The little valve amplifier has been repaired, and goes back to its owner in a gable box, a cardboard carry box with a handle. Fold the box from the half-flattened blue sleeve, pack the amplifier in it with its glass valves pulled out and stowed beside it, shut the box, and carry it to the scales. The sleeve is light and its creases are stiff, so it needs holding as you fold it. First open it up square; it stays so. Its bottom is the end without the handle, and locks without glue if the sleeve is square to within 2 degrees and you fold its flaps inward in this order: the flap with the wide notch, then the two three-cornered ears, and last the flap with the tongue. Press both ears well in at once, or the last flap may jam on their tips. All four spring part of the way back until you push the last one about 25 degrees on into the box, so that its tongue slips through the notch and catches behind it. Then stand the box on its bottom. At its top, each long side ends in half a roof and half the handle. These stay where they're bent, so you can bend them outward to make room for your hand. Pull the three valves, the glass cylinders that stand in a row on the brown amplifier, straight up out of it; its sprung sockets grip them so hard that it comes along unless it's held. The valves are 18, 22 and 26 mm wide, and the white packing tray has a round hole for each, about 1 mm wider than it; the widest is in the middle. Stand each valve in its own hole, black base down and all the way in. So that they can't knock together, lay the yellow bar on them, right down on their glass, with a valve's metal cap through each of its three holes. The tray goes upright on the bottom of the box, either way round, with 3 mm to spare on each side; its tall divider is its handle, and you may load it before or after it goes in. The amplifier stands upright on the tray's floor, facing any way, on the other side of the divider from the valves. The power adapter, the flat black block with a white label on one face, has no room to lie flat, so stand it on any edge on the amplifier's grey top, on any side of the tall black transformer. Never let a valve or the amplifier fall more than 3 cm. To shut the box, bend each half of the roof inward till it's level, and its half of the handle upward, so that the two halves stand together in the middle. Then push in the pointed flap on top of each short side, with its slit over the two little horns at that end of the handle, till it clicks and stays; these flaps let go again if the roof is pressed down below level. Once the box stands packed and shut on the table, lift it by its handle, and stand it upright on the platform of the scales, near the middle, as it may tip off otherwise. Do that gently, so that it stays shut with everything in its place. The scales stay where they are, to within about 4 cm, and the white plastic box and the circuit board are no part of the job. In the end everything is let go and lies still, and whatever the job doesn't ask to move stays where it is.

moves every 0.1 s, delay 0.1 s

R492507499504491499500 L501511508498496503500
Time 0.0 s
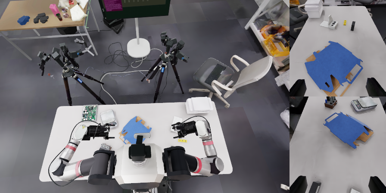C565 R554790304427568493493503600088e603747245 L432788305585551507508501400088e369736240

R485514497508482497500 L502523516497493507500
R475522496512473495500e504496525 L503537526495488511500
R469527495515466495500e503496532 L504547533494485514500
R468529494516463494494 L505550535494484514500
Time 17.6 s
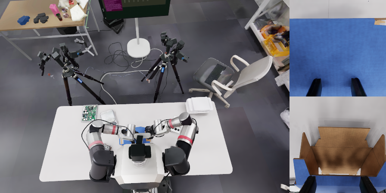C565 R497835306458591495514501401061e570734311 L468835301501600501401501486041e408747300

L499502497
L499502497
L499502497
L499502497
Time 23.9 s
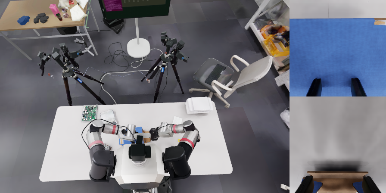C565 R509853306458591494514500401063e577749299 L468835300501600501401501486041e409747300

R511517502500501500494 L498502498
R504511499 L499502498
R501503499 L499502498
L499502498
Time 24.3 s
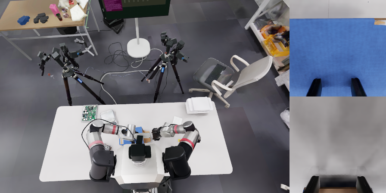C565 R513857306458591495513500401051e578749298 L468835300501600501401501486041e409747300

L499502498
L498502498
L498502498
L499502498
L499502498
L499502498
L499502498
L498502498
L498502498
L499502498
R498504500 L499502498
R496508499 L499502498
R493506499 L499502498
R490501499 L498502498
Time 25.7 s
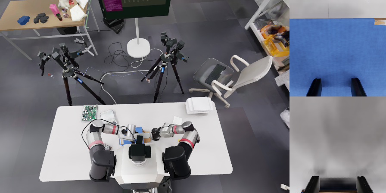C565 R512859306458591494513500401051e577751298 L468835300501600501401501486041e409746300

R488495501 L498502498e504495504
R488490500 L499502498e505495505
R487486500 L499502498
R485484501 L499502498
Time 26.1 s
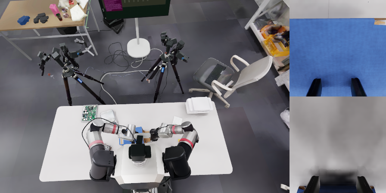C565 R507857305459591494513499401051e575752298 L468835300501600501401501486041e409745302

R485486502501500502500 L498502498
R484488502501500503500 L499502498
R484491502500500504500 L499502498
R483493501500500505500 L498502498
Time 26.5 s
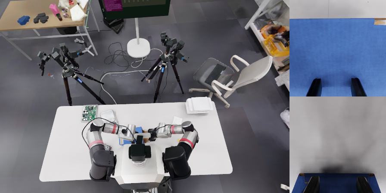C565 R502852304456590494513500401051e575751298 L468835300501600501401501486041e409745302

R484495501500500506500e497505497 L498502498e504496503
R482496501500500507500 L499502498e504496504
R485499500499501506500 L499502498
R484499500499500507500 L499502498
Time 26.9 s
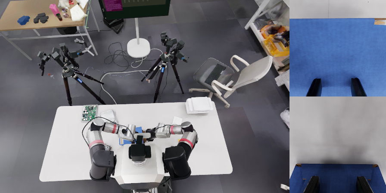C565 R495850303449586493513500401051e574753298 L468835300501600501401501486041e410744303

R485501500500500505500 L499502498
R484501501500500503500 L499502498
R484501500500500503500 L499502498
R484500500500500504500 L499502498
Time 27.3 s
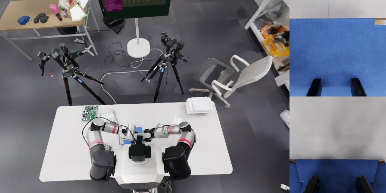C565 R490851303444583492513500401051e571754298 L468835300501600501401501487041e410744303

R499494501500500501500 L499502498
R516489503500500497500 L499502498
R529483506502500493500 L499502498
R533479507502500490500e527482496 L499502498
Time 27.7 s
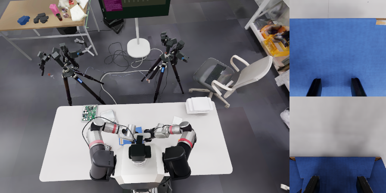C565 R492849302446584492513499401051e573753298 L468835300501600501401501487041e410743303

R529479507502500489500 L495493497
R522481505501501490500 L492484496
R511489503501500495500 L473488493499500501495
R503495504 L458496489499500501495e464485490
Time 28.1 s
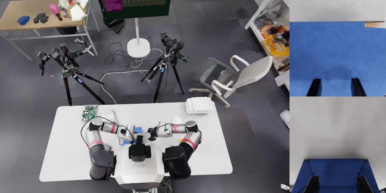C565 R503841304458590494513499401051e581747298 L465832299501600501401501487040e406741302

R500499502 L442502484500500501491
R500499503 L436502481500500500493
R501499503 L445502483499500501493
R501499502 L460502487499500501495e468491473
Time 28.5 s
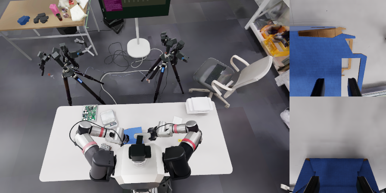C565 R503841304458591494513499401051e581746298 L443832293500600501401501487030e389734294

R501500502 L481501493e482499483
L494501496
hold
hold
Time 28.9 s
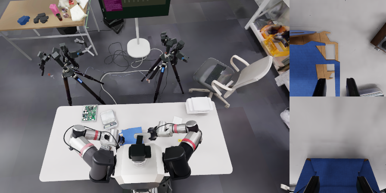C565 R503841305458591494513500401051e582745298 L436832290500600501401500487027e383732288

hold
R509489501 L499508500
R518478502 L498515500
R528466504499505499500 L497516499
R533458505498510498500 L498515498
R527464507496521495495 L499509499500500500474
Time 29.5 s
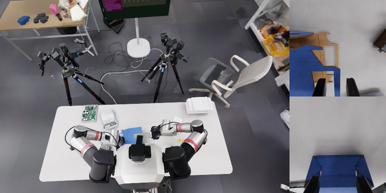C565 R512830306459591495508498400051e589737297 L435837290500600501401500487027e383735287

R517474507494531493495 L499503499499500500474e498505495
R511479506493535493494 L499501500499500501487e498504495
R511481507493537492500 L498501500500499501492
R510481507493538492494e501505497 L504492508500506500492
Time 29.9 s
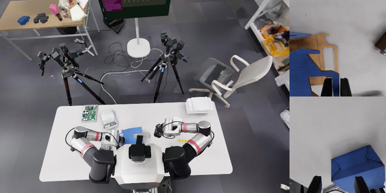C565 R519819310469595504461491408044e595730294 L435838290500600500401500487009e384736287

R510482507492538492500e498506499 L508483516500513500492
R509482506492538492494 L513477524501518500492
R509481506493538492500 L513475525500519500492
R508480507493537492494 L515474526500519500492
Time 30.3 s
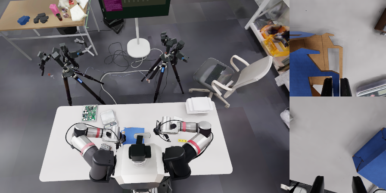C565 R525811313486599507415492447037e594731294 L439831297500600500400500507009e386732291

R508481508492537492500 L515475527501520500492
R507485508494530494500 L517478529501521500492
R505489506496522496500 L516480531501522500492
R502494502498511498500e496484510 L518484533500523500492
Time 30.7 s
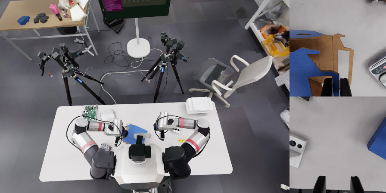C565 R528804316499600501400499494033e590730299 L445822308500600500408500538009e390725298

R500498501e497481509 L519487534500524500492
L520489534501524500492e518500511
L519491534501524500492e518502510
L519492533500524500492
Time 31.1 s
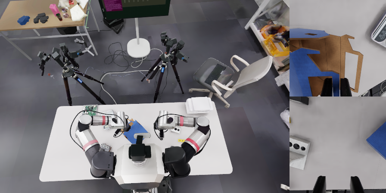C565 R528803317500600500400500500033e589726301 L452817322500600500428500569009e398722304

Re497488505 L519492534500525500492
Re497485506 L520491534500525500492
L520491533500524500492
L520491533500524499492
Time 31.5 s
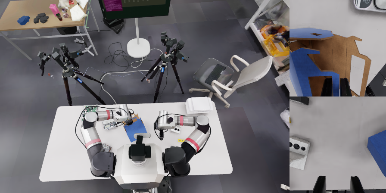C565 R528803317500600500400500500033e589723302 L459814335500600500459500591009e407721309

L519492533500524499492
Re497488505 L517494529500522500492
Re496487506 L516496523501519500492
L510501509502510500492
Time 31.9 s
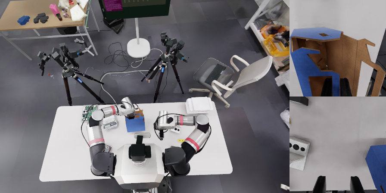C565 R528803317500600500400500500033e588721303 L466811348500600501494499600009e417722312

L504506496502503500492
L500506486504502500492
L498504482505501500492
Re497491504 L499502478507501500492
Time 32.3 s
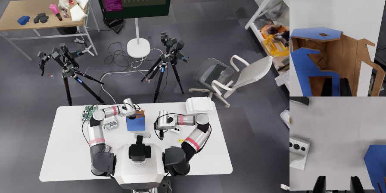C565 R528803317500600500400500500033e588720303 L468812347500600507499493600009e417722312

Re497491504 L499501476509501500492
L498502476507501499492e485503496
L498503478506501499492e488507496
L499504479505500500492
